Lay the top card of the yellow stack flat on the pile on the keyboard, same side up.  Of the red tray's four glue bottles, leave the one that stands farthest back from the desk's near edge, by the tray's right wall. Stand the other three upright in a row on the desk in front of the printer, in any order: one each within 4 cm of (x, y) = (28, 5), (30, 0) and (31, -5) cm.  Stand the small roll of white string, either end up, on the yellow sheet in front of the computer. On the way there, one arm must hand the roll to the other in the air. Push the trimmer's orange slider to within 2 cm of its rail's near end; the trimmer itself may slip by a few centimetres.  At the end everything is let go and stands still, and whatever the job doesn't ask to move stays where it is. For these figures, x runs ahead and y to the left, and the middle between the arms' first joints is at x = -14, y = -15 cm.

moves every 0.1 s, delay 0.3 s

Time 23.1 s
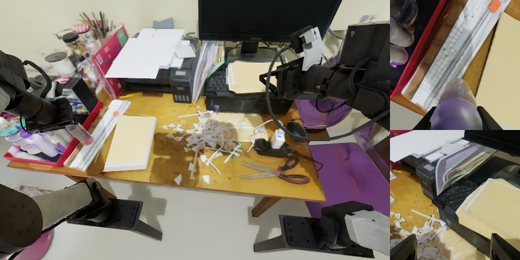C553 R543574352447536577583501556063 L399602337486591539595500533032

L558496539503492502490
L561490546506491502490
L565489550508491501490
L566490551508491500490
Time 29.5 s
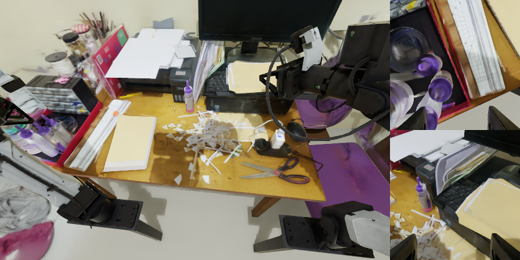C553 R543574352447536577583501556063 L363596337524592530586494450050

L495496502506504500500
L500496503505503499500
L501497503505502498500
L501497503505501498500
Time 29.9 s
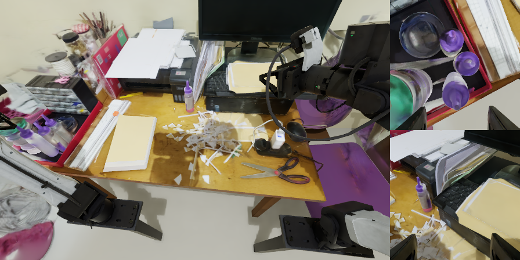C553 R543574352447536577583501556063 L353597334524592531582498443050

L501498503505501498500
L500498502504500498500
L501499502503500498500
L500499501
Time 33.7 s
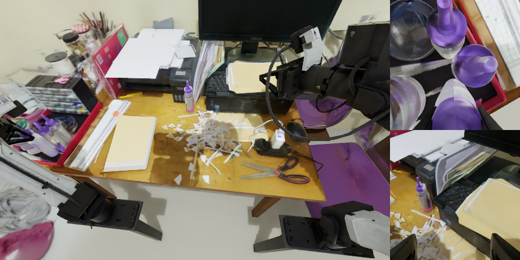C553 R543574352447536577583501556063 L354614334526590534581498442032

L498458495502499503490
L499446492503499504490
L518454482503500504490
L533468475503502504490
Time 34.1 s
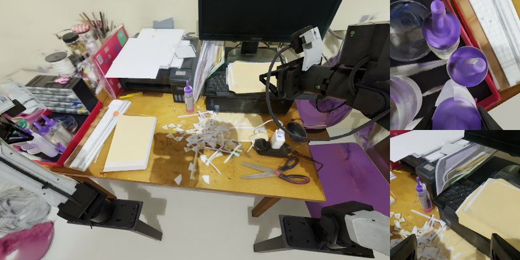C553 R543574352447536577583501556063 L355610333528590533581496442032

L560484482502504501490
L576494493501505500490
L581500513501501500490
L580501528501495499490
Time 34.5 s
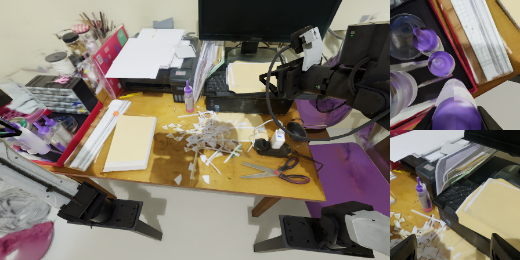C553 R543574352447536577583501556063 L363598327525590534582499443032

L573502535500486496490
L567504537498480493490
L561505536496476492490
L557506533494474491490
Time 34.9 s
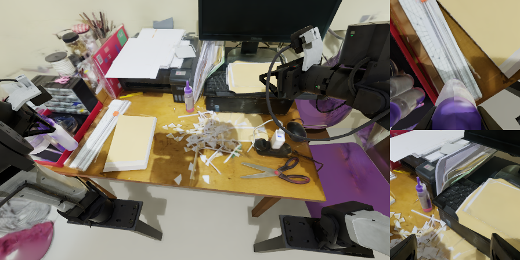C553 R543574352447536577583501556063 L390597332522591536578506437032

L555507532493472492490
L554508533493471494490
L557508536494470496490
L558510540493469497490
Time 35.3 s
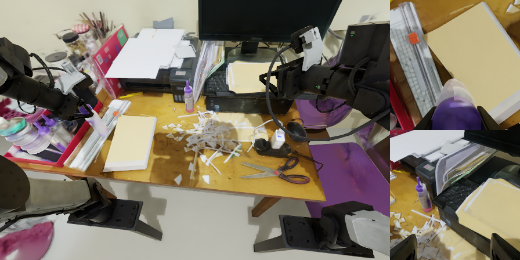C553 R543574352447536577583501556063 L415598347520589540585505448032

L559511546494467498490
L560504554498465500490
L561498558502465500490
L562497559504465500490
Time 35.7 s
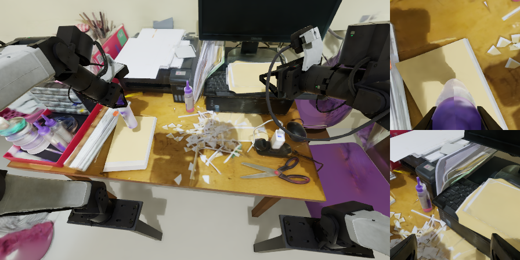C553 R543574352447536577583501556063 L438602358515592537593500463032

L555501554504467501490
L549505548503469501490
L532517535502475502490
L519526527503481502490
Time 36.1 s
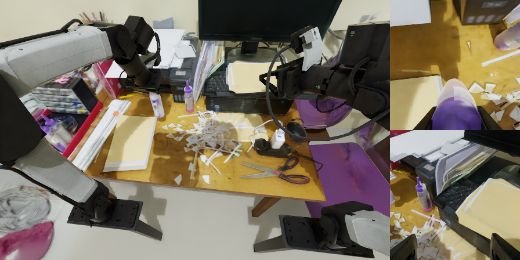C553 R543574352447536577583501556063 L462603375505592539599500488032

L508526518503487502490
L505522515503492502490
L503517510503495502490
L501517506501497503490
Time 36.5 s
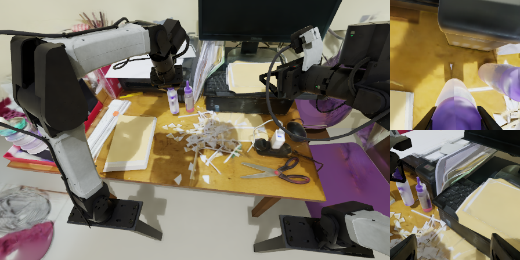C553 R543574352447536577583501556063 L470610383497592539600500508032

L500516503500498504490
L500514503499498504490
L500513502499498504490
L500512502499499504490
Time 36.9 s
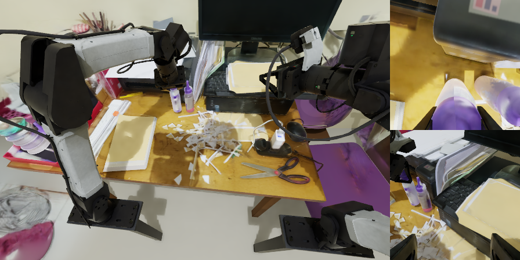C553 R543574352447536577583501556063 L471612385497591542599498511032

L500511502499499504490
L500511502499499504490
L500509502
L500504502
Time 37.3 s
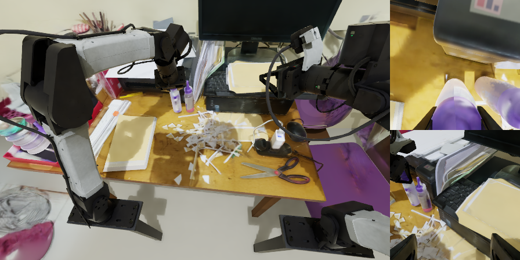C553 R543574352447536577583501556063 L471613385496591542599499511032

L500499502
L499499502
L499499502
L500499502
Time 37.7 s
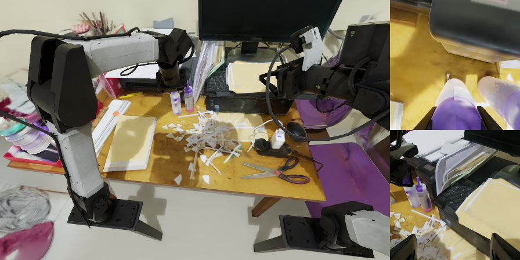C553 R543574352447536577583501556063 L471615385493591541599502512032

L500499502
L500499502
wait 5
L500499500500500499521
L500499500500500499521
L501499500500501499518
hold
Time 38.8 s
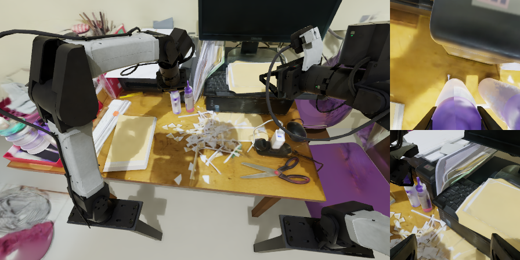C553 R543574352447536577583501556063 L471615386493591542599502512032

hold
hold
L502490495
L502481490
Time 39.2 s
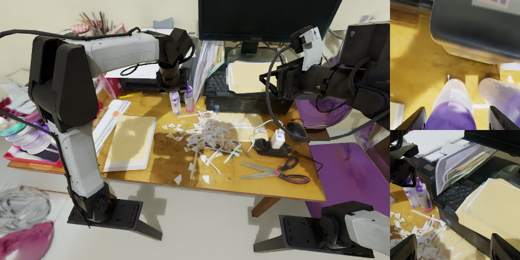C553 R543574352447536577583501556063 L471615386493591542599502512051

L500464483
L501448478
L485448476505499497500
L467455477507498496500
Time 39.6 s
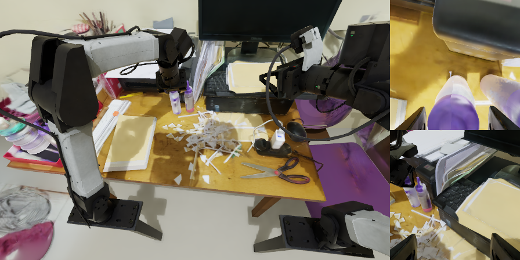C553 R543574352447536577583501556063 L470614383491592538599505512051

L439474470504498498500
L420490467
L413498465499500501500
L417498464
